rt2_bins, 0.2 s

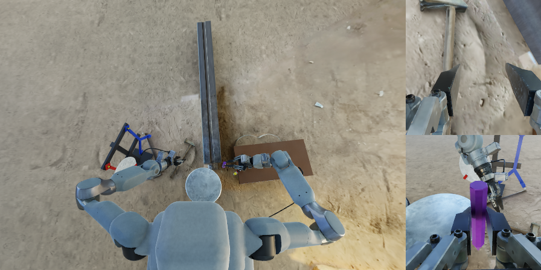R 340 -138 375, 0 94 -34, 100 0 0, 16. L 441 132 120, 39 -52 -76, -46 -82 33, 47. Camera 79 -26 1516, 36 1 -93, 0 -100 -1

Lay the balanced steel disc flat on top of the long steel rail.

0 128 128 128 128 128 128 255 102 127 159 96 144 130 179
